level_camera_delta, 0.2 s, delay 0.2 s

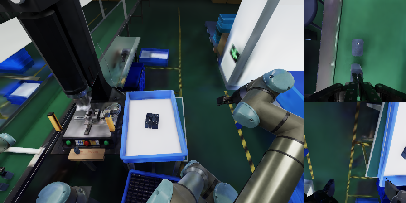R 376 553 485, -2 88 47, -100 -2 1, 88. L -905 917 260, -1 100 1, -100 -1 1, 4. Camera 997, -1 74 67, 100 1 0

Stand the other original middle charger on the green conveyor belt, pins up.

L500512499500500500497
